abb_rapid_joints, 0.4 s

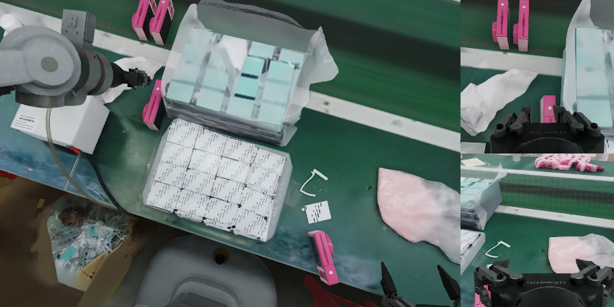R joints -120 74 70 135 19 -33 -37, 302 -340 168, 78 21 -58, 25 -97 -1, 102. L joints -45 -28 112 -106 -139 17 -35, 516 299 123, 42 -5 -91, 9 -99 10, 34. Camera 276 2 755, 21 7 -98, 31 -95 -1
T_ROB_R: MoveAbsJ [-119.9,73.5,70.2,134.8,19.4,-32.9,-37.2], vmax, fine, tool0;
T_ROB_R: g_MoveTo 101.8;
T_ROB_L: MoveAbsJ [-45.2,-28.4,112.2,-106.0,-138.6,16.6,-35.1], vmax, fine, tool0;
T_ROB_L: g_MoveTo 34.2;

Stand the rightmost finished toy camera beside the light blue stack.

T_ROB_L: MoveAbsJ [-39.4,-26.4,109.9,-111.5,-135.4,11.5,-37.9], vmax, fine, tool0;
T_ROB_L: g_MoveTo 35.4;
